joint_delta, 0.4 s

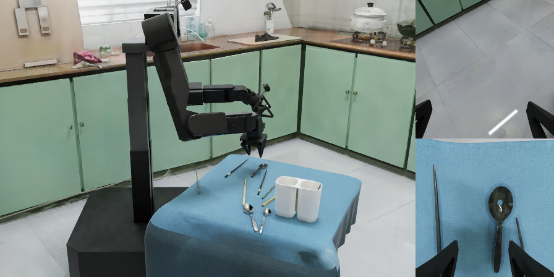R joints -18 15 36 -77 -19 31 69, 497 -81 74, 13 22 -97, 87 -49 1, 51. L joints 6 -8 0 86 0 0 -36, 604 268 159, 82 9 -56, 0 -99 -15, 99. Torso joints 115. Base. Camera 261 -2027 856, 2 94 -34, 100 -2 0

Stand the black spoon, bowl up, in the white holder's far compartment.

R450451519568504486565502 B500500501
